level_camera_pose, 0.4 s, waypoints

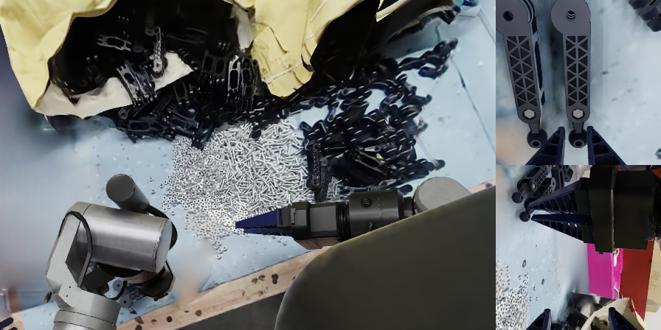R -3 868 183, -95 31 -6, -31 -95 -2, 40. L -150 973 143, -1 100 0, -46 -1 89, 17. Camera 998, 0 95 31, 100 0 0
R499717296405531494469405498040 L462743286499600500454499589017

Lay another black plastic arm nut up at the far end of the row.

L460734286499600500459500591018
